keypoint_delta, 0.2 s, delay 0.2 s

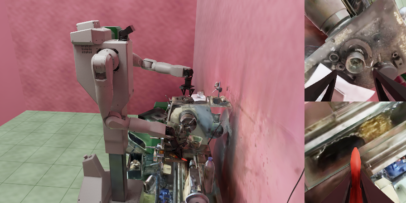R 217 997 1496, 42 85 -32, -60 0 -80, 17. L 323 670 2015, -1 100 0, -73 -1 68, 67. Base. Head 5 60. Camera 1024, 0 34 94, 100 0 0

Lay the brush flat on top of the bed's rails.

R500500498488500485508499512 L500500500497500503503500497 B500500500 E500500
